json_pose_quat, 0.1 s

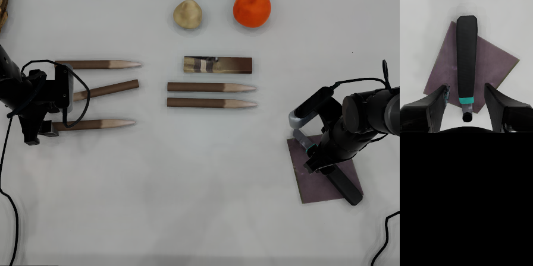R 300 -202 40, 4 5 -100, -62 79 2, 52. L 364 330 30, 5 -16 -99, 99 10 3, 44. Camera -12 14 861, 40 3 -92, 3 -100 -1
{"right": {"position": [0.300, -0.202, 0.040], "rotation": [0.029, -0.326, 0.945, 0.018], "gripper": 0.052}, "left": {"position": [0.364, 0.330, 0.030], "rotation": [0.071, 0.668, 0.739, -0.043], "gripper": 0.044}}

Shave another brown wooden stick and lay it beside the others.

{"right": {"position": [0.299, -0.202, 0.033], "rotation": [0.053, -0.322, 0.945, 0.018], "gripper": 0.053}, "left": {"position": [0.362, 0.329, 0.015], "rotation": [0.065, 0.669, 0.739, -0.049]}}
